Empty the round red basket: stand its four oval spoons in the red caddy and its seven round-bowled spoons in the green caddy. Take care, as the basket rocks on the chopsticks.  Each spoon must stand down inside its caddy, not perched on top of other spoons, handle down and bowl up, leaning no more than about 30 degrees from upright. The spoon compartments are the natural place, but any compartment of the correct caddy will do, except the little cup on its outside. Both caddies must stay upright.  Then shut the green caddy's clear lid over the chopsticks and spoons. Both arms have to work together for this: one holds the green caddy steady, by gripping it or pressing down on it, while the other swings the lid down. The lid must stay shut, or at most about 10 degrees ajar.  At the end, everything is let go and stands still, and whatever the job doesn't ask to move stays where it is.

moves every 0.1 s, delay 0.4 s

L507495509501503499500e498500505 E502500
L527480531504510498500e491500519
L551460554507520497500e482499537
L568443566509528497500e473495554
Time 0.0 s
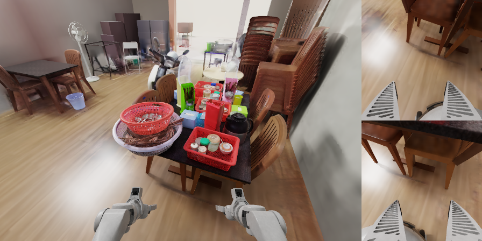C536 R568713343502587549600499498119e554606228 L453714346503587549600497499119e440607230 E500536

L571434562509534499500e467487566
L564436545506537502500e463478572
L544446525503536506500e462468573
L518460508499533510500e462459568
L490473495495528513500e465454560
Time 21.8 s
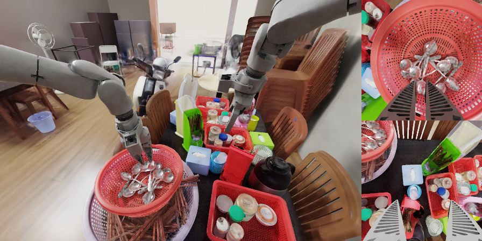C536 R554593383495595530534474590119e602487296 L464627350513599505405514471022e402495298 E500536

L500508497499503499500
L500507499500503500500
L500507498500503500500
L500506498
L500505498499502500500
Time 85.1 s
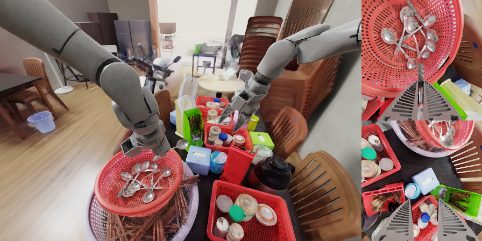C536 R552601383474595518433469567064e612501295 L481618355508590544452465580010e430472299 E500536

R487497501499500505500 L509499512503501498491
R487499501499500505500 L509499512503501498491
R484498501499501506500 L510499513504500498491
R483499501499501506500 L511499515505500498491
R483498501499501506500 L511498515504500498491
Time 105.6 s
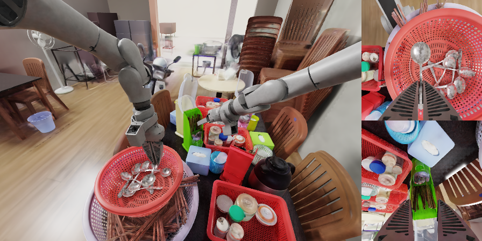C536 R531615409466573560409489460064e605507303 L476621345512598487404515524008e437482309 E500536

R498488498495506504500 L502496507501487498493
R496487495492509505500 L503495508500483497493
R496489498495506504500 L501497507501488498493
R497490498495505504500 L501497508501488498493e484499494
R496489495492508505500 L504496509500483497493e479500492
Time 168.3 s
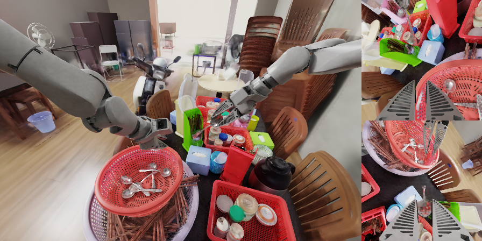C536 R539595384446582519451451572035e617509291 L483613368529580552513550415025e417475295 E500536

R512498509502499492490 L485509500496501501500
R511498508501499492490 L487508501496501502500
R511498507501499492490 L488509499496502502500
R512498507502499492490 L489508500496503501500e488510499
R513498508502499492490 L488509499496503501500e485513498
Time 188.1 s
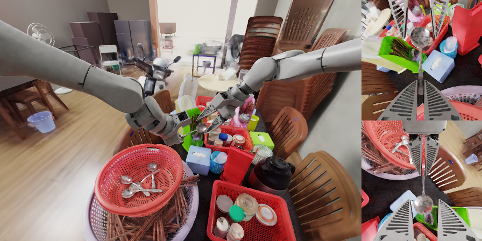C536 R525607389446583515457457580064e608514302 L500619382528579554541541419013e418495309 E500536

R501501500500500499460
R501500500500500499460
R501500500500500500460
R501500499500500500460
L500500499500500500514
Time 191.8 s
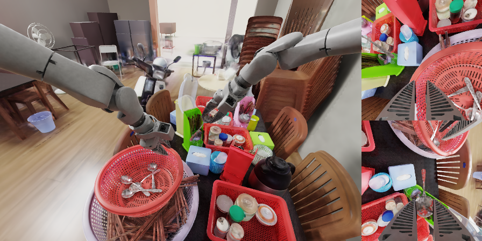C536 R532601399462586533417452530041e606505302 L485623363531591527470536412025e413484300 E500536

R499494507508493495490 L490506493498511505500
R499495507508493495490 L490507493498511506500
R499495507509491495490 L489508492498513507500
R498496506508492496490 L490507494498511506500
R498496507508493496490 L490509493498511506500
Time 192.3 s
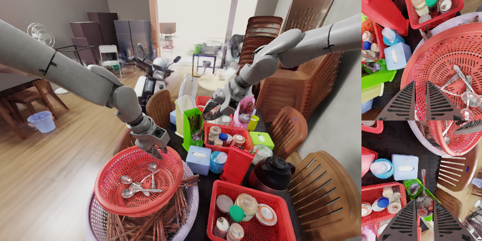C536 R533599401465585539411457513041e606503301 L482626360527594519450531419025e416483301 E500536

R498496509509492495490 L489510492498513507500
R498496508508493496490 L490509493498511506500
R497497509508492496490 L490509493498512506500
R496497510509491495490 L489510492498514507500
R496498508507493496490 L491509494498511506500
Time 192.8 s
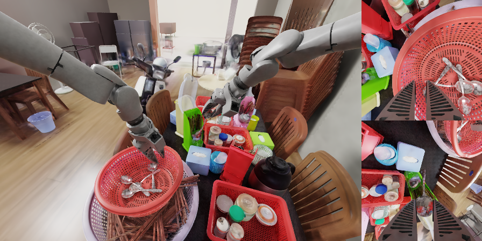C536 R533598404467582546406466494041e606501300 L477629356521597512432523431025e420482303 E500536

R495498509507493496490 L492509495498510505500
R495499511508492495490 L492510495498511506500e507507507
R494500510508492495490 L492510494498511506500
R495501505504496498490 L495506496499506503500
R495502504503496499490 L496505498499505503500
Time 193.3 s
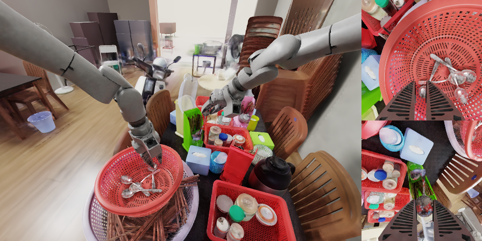C536 R532597408467579552406476477041e606501300 L474633353513599506417514446025e425483306 E500536

R495502506504495498490 L495506498499507504500
R496503507505495497490 L495506498499508504500
R496502508504496497490 L496505498499507504500
R495502506504496498490 L496505499499506503500
R496501505503497499490 L497504499499504502500
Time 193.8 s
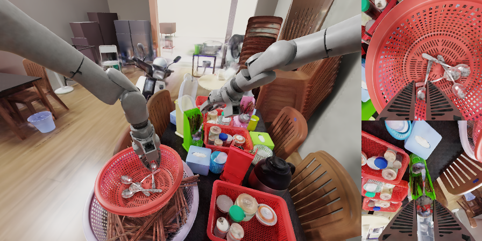C536 R530597412466575557408486464041e605501301 L471637350506600502409507460025e428485308 E500536

R497502504502498499490 L497504499499503502500
R497502504502498499490 L497503500500503503500
R497501505502498499490 L497503500500504503500
R497501504502498499490 L497503500500503502500
R497501504502498499490 L498503500499503502500
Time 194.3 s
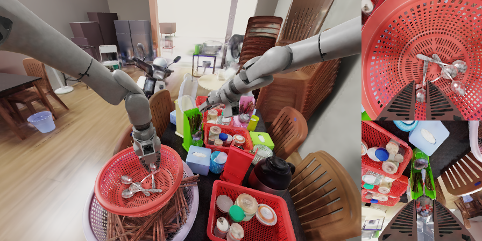C536 R529597415466573559409491459041e604501302 L470638349503600500405503468025e431487310 E500536

R498502504 L498502501
R498502504502498500490 L498502501500502501500
R498501503 L497502500500502501500
R498501502501499499490e496498502 L498502500500502502500
R497501502501499499490e496497502 L498502500500502502500
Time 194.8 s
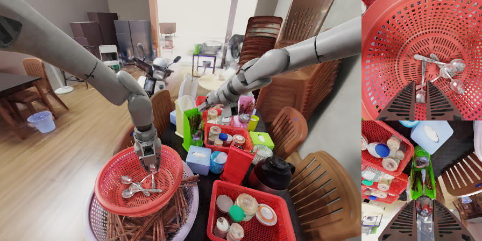C536 R529598416466572560411495456041e603501303 L470640349500600499404500473025e433487311 E500536

R496499503502498500490 L497502501500502501500
R497498504 L497502501500502501500
R498499504502499500490 L498502501500502501500
R498500504 L498502501500502502500
R498501503501499499490 L498502501
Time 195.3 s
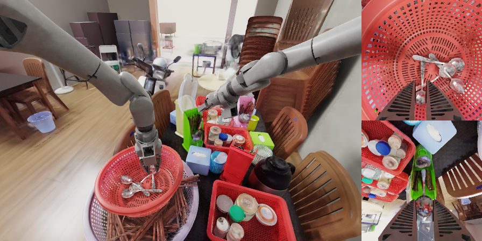C536 R528599417466572561412497453041e602501303 L469640349498600499403498476025e434488311 E500536

R498502503501498499490 L498502501500502501500
R498501503 L498502501
R499501501
hold
hold
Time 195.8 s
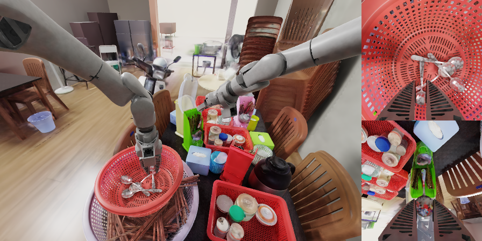C536 R527599418465570562413500451041e602502304 L469641349497600499402497479025e435488312 E500536

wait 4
R499505503502500500490 L500506500500500501500
R497510505503500501490 L500512500
R497514505503500502490 L499515501
R498514504 L499515501500500501500
R499514504502501502490 L499516501
R498513506503500502490 L499516501
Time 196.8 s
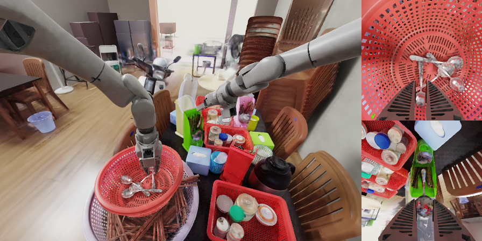C536 R527599420464569563413500450041e602503304 L468643348496600499402496480025e436490313 E500536

R499510503 L499510501
R501511501 L499507501
R500512502 L499506502
R500516502 L498507501
R499517501499500499490 L498507501
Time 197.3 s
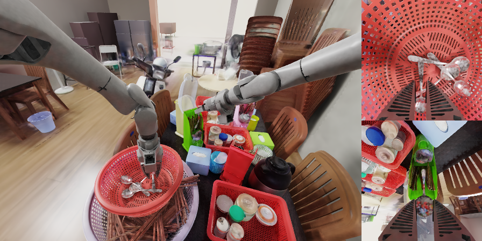C536 R525605422462565566413500450041e602509306 L469650348495600499402495481025e438494315 E500536

R499516500 L498507501
R498516500 L498507502
R498516501 L498508502
R498510501 L498505501
R498510500499500500490 L498503501
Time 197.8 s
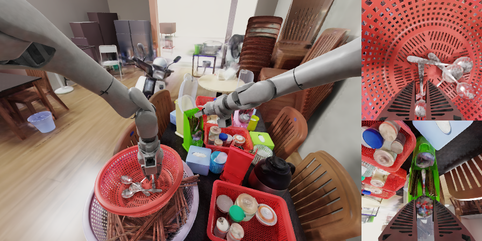C536 R525612423462565566413500450041e601513307 L469653348495600498402495481025e439497316 E500536

R498512501 L498501501
R498514501 L498501501
R497514501 L498500502
R497514501499500500490e492506505 L498500501
R496514501e491505505
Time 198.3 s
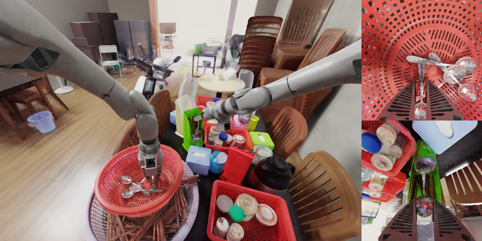C536 R525619423463566565413500450041e599516309 L469655348495600498402495481025e439498317 E500536

R497515501
R498511500
R500512500499501500490 L500500500499500501475
R500514501 L500500500499500501475
R499516500499500500490 L501500499499500500492
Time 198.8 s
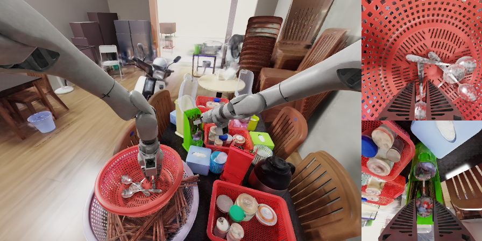C536 R525625424463567565413500450041e597520311 L468655349495600499402495480025e439498317 E500536

R498516500 L501500498500500500493
R498515501499500500490 L501500499500500500493
R498516501 L501500500500500500493
R498515500499501500490
R497510500
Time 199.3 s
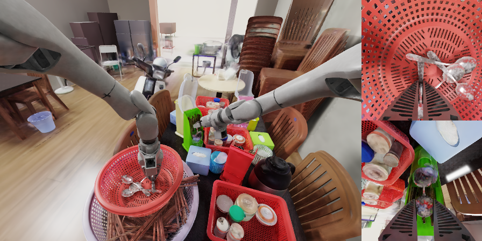C536 R525633424463567564413500450041e594525312 L468655349494600499402494480008e440498317 E500536

R498504500499500500514 L499495503507500502493
R499499501499500500514 L499489506514500503493
R499499500499501500514 L498489506512500503493
R499498501500501501505 L498488508514500503493
R499498501 L497488511518501504493
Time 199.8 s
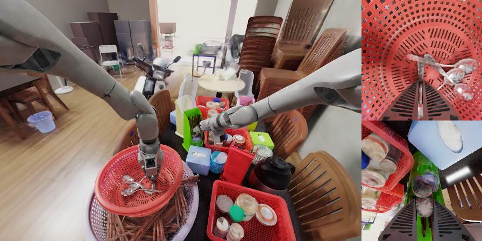C536 R524639424464568563413500450041e593529313 L468655349494600500402494480008e440498316 E500536

R501494497 L498486506512501503493
R503490493 L499484503504500501493
R506487494 L499483503
R508487494 L499484501
R508487493 L499485500
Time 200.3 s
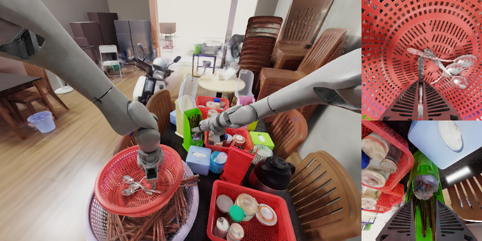C536 R524639424463569563413500450053e593528313 L468650352489597524402494479008e441490314 E500536

R508487493 L500484500
R508487493 L500484499
R508487493 L500484499
R506491496 L500489500
R505490497 L500489500
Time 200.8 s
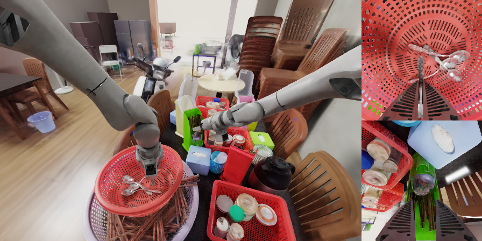C536 R526633420463569563413499450053e597523311 L467643353488596526403494478008e440485311 E500536

R506489495 L499487499
R507487494 L499484499
R508487494 L500484500
R508487493 L500484500
R508488493 L500484500e491492492
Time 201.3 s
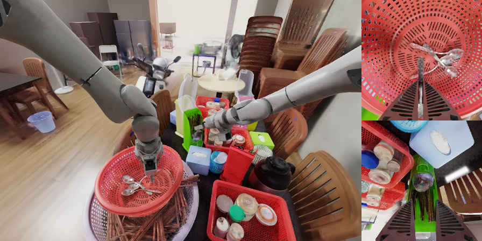C536 R527628417463568563413499450053e600518309 L467637353488596526403494478008e439480308 E500536

R507488493 L500484499
R507488493 L499485500
R506492495 L499489500
R505496498 L500495500
R504500500
